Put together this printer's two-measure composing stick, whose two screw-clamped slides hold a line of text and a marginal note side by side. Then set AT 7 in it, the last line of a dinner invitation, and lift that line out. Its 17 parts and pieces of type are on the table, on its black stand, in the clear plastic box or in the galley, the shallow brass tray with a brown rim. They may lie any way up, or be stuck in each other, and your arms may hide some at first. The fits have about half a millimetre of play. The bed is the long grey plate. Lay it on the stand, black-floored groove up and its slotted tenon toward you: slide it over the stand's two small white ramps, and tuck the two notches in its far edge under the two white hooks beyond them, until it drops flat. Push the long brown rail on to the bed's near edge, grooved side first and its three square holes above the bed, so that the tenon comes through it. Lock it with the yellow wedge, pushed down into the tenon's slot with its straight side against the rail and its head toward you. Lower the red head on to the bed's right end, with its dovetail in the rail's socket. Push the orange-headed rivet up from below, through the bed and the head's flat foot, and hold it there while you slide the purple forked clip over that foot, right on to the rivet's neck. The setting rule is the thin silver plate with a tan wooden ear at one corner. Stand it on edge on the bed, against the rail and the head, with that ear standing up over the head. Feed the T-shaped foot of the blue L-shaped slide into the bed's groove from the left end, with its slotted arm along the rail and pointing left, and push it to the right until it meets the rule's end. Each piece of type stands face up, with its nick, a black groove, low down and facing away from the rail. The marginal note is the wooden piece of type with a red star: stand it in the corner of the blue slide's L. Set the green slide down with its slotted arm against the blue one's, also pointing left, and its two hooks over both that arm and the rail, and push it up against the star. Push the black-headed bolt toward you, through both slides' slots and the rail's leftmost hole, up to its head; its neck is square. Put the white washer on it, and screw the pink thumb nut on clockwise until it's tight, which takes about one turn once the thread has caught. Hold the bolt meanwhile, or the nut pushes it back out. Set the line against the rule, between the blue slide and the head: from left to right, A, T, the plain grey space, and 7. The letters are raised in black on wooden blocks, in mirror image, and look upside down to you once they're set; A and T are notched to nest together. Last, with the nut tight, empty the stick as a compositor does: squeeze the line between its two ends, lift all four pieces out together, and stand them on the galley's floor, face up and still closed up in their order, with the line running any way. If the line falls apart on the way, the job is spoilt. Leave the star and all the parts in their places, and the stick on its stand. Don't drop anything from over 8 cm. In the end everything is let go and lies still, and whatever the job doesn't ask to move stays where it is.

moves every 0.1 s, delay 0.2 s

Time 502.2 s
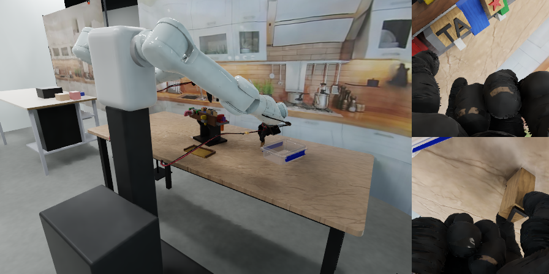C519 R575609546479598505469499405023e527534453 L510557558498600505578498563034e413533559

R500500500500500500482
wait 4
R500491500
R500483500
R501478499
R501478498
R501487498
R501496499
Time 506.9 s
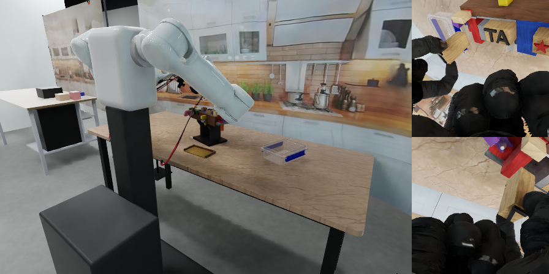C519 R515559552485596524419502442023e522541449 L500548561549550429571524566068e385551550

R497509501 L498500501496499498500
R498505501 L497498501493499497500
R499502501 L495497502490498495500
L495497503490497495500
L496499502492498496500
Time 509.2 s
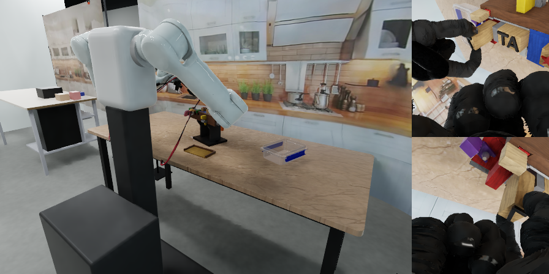C519 R511564554485596525418502443023e518545451 L497546561556531423571529564068e382555544

hold
Re496504499
Re496504499
hold
hold
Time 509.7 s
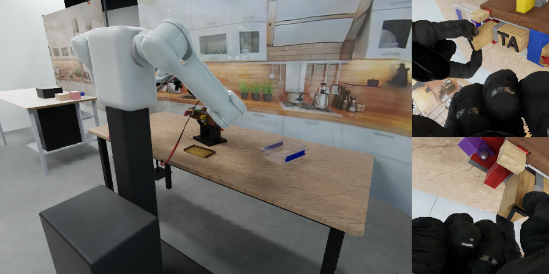C519 R511564554485596525418502443023e517546451 L497546561556531423571529564068e382555544

hold
R500501499
R500502500
R500502500
hold
R500502500
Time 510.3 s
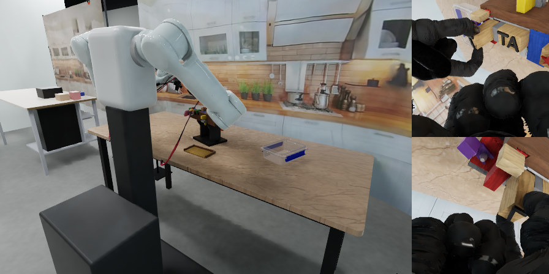C519 R511565554485596524418501443023e517546451 L497546561556531423571529564068e382555544

R500502500
R500503500
R500502500e495505499
R499503500499500499490e494505501
R499504501
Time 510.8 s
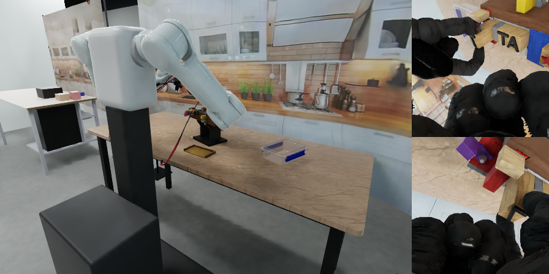C519 R511566554485596524418502443023e516547451 L497546561556531423571529564068e382555544

R499504501498500499490
R499504501497500498490
R499502501
hold
hold
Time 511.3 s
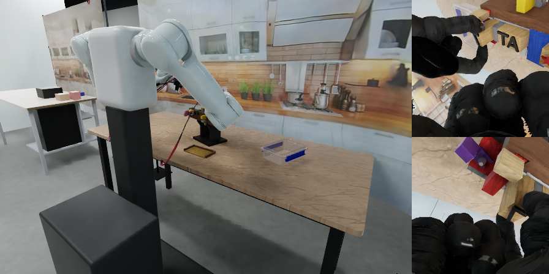C519 R511567555487597521418502443023e515548452 L497546561556531423571529564068e382555544

hold
R500502500
R500504500
R499505500500500499490
R499506500
R499506500
R500506500
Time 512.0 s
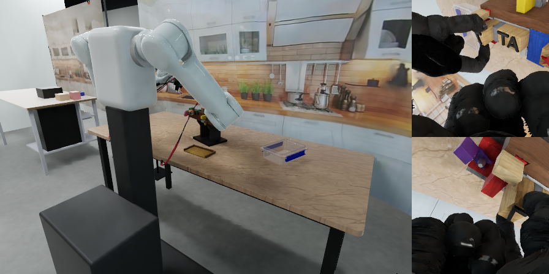C519 R511569555488597521418503443023e514548452 L497546561556531423571529564068e382555544

R499506500500500499490
R499506500
R499506500
R500505500
R499504500
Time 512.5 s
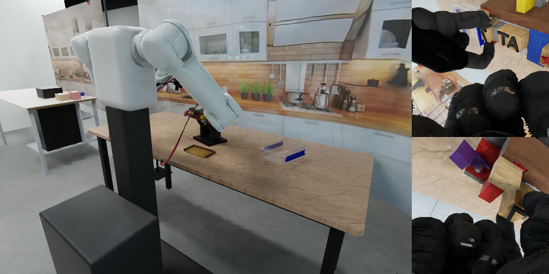C519 R511571555489597521418503443023e514549452 L497546561556531423571529564068e382555544

R499504500e494505499
R500503500e494505499
R500503500
R500502500
R500502500
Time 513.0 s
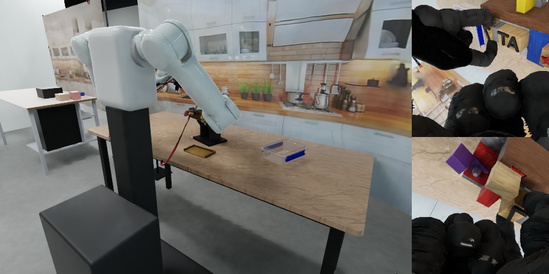C519 R511573555489597521418503443023e512550451 L497546561556531423571529564068e382555544

hold
hold
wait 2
R501501498500500500518
R502501496500500500518
R502501496499500500513
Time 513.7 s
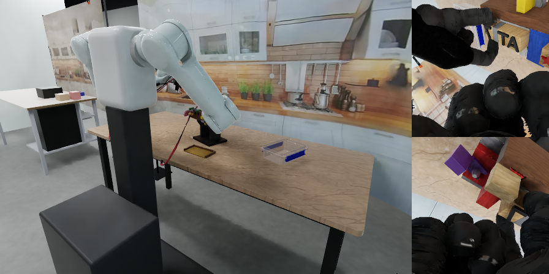C519 R511573555489597521418503443023e512550451 L497546561556531423571529564068e382555544

R502500498
R501497500
R501494500
R501486501
R501481502
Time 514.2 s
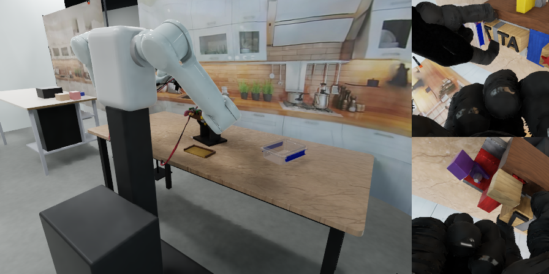C519 R511573554489597520418502443033e513549451 L497546561556531423571529564068e382555544

R500473503
R500468503
R500477503
R501490502
hold
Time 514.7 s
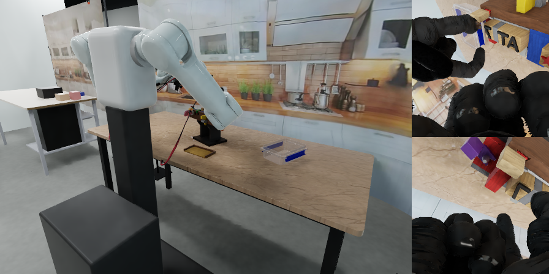C519 R511562554489597520418503443033e515547452 L497546561556531423571529564068e382555543

hold
R507493488503496501500 L503503501505501496500
R514488476506493501500 L505505502510502492500
R519489473505495500500 L504507501509502493500
R517490471505493500512 L504507500508502494500
R517488469508491501512 L504507501509502493500
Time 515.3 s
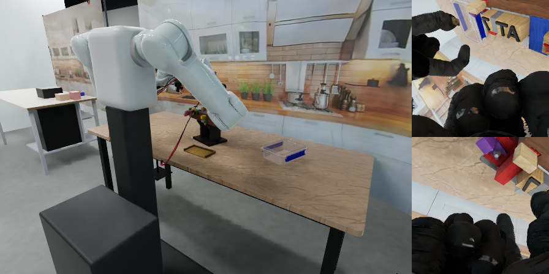C519 R514559548485596525423505437033e518545441 L499547562557534425575516564068e381556542

R519489468507492501505 L504507501509501492500
R501492471508489501515 L504508501511502491500
R482493476510486501515 L505508500513503490500
R484500483505492500507 L503507500508501494500
R482506496504494500512 L502506500506501495500
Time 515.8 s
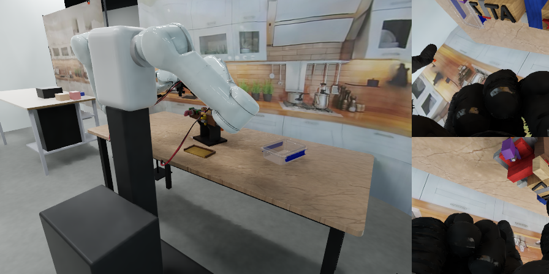C519 R514552536475589538438515423057e519538417 L501548563561539431578489562068e379557539

R472505506507491502511 L502505501509502493500
R465507507506490503505 L502507501509502493500
R465508508506491502500 L503507501510502492500
R464507509506491502500 L504507501511502491500
R472507506503494502500 L503506500508502494500
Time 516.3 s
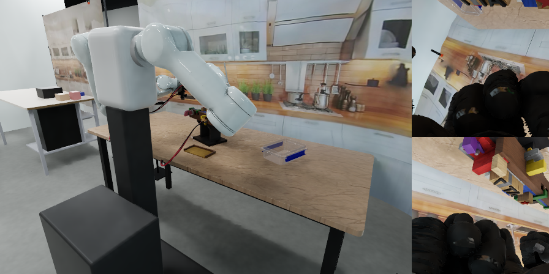C519 R502554538469584544449524417068e516538410 L503550564565541436576469557068e379558538

R488504502 L503506500510502493500
R497501501 L504506501514502489500
L505507500513503488505
L505507500513503489505
L505506501514507496505
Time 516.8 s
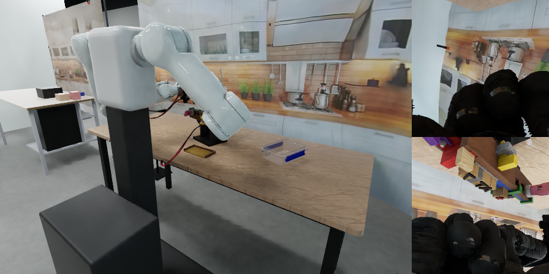C519 R495555539465583544453525415068e513541410 L505552564570542443570443544070e380557539

L505506501514511503500
L505503504515511505500
L505503504515511505500e509478534
L506503504516512505510e509475535
L505505504517512506510
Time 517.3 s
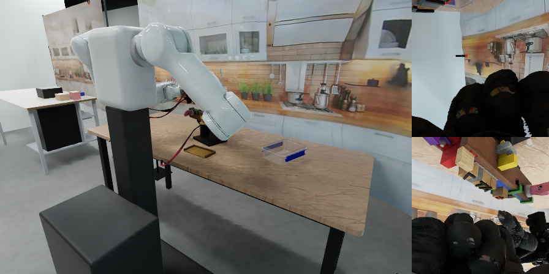C519 R495555539465583544453525415068e513541411 L507554564560556444575436516074e385552547

L505503504516511505505
L505503504515511505500
L506503503515511505500e514469527
L506502503515512505500e514466527
L503505506517512506500
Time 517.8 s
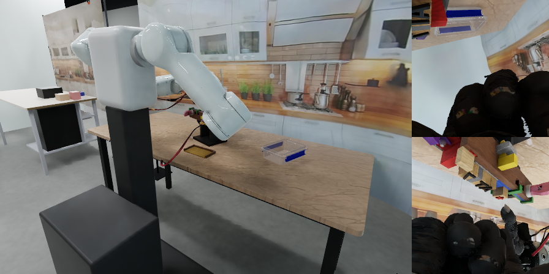C519 R495555539465583544453525415068e513541411 L510557564541578453580445478085e394540560

L505503505516511505500
L506503502515511505500
L506504502515512505500e520465514
L506504502515512505500e521462514
L505506506517511506500
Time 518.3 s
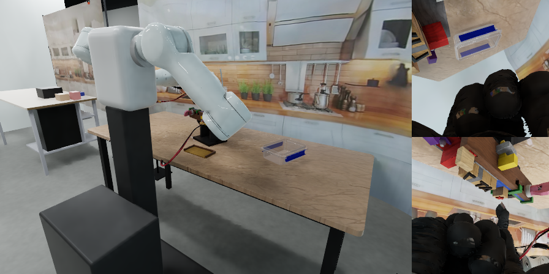C519 R495555539465583544453525415068e513541411 L512560565527590467577459451085e402527567

L506504505516511505500
L506504503515511505500
L506506503516511505500
L506507503516512505500
L504507502510508504500
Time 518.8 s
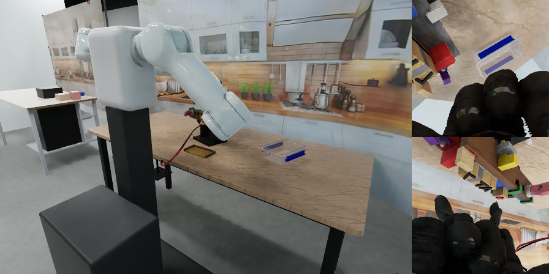C519 R495555539465583544453525415068e513541411 L515564566512599493565486425085e414514569

L503507502505503502500e510506492
L500508503503501501500e505512493
L502506497500501500500
L501508499
L501508501502501501500
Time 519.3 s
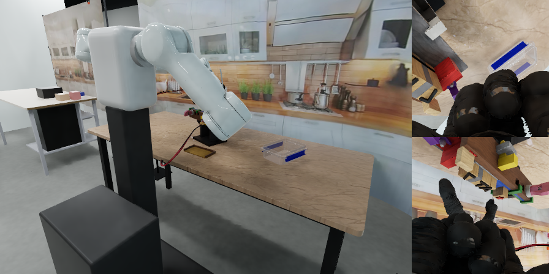C519 R495555539465583544453525415068e513541411 L516567567509600501560495420085e420512566

L499506502
L499503501e502506497
Le501506497
L501499497
hold
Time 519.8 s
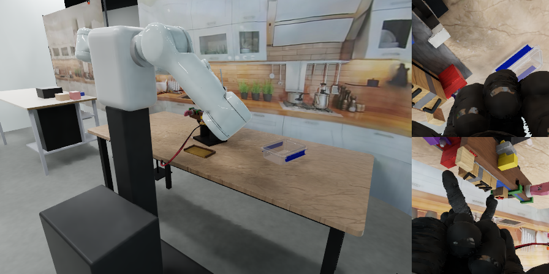C519 R495555539465583544453525415068e513541411 L516569567509600502560497420085e421513565

hold
hold
hold
hold
hold
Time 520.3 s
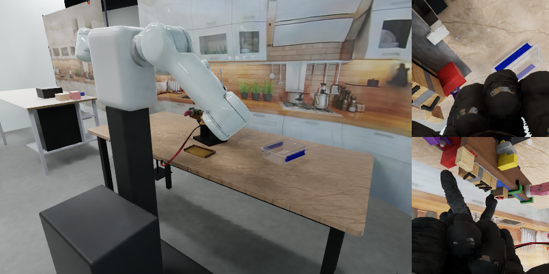C519 R495555539465583544453525415068e513541411 L516569567508600502560497420085e421514565

L500503500501501500500
L500506500
L500508500
L500509500
L499508499
L499507499
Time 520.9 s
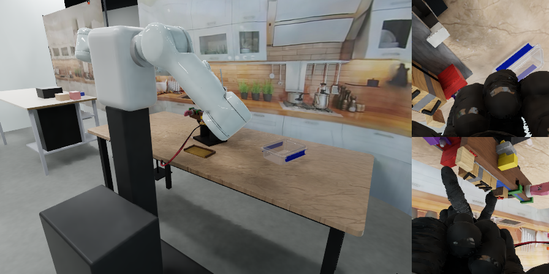C519 R495555539465583544453525415068e513541411 L516572567509600503559497419085e421514564

L499506500e500509497
L499506501e500509497
L499503496499500499494
L496503495500501500494
L496503495
